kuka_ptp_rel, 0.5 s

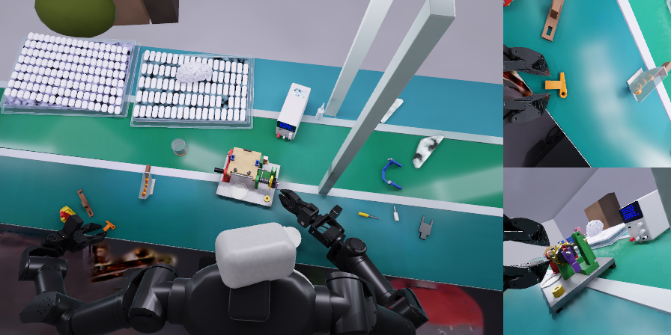R joints 13 -47 24 -106 -144 17 1, 392 -106 126, 65 71 -26, -48 12 -87, 23. L joints 34 60 17 -55 22 -13 -58, 226 633 22, 41 -33 -85, -63 -78 0, 29. Camera 49 -5 1389, 34 2 -94, 5 -100 0

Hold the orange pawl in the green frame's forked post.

R: GRIP(23.4)
L: PTP_REL {A1 -3.23, A2 -0.53, A3 -2.41, A4 1.86, A5 -1.06, A6 -0.61, A7 0.07}
L: GRIP(0.0)
